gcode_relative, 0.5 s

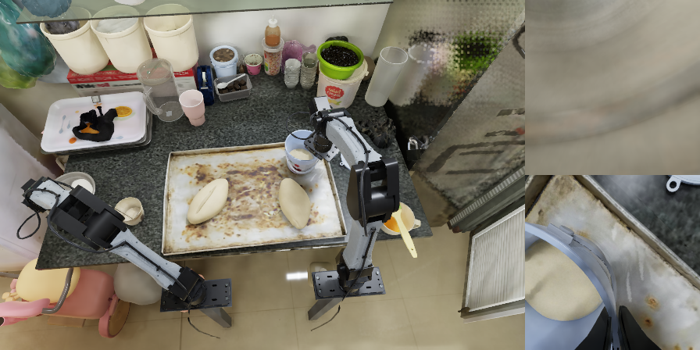R 395 -192 115, 22 -7 -97, -72 -69 -11, 6. L 245 599 13, 2 1 -100, 36 -93 0, 45. Camera -177 33 964, 51 -3 -86, -7 -100 -1

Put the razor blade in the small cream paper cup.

T1 G91 G1 X-0.5 Y0.1 Z-0.2 A-0.1 B-0.1 C0.0 S52.4
T2 G91 G1 X0.2 Y0.0 Z0.0 A-0.1 B0.0 C-0.1 S30.6
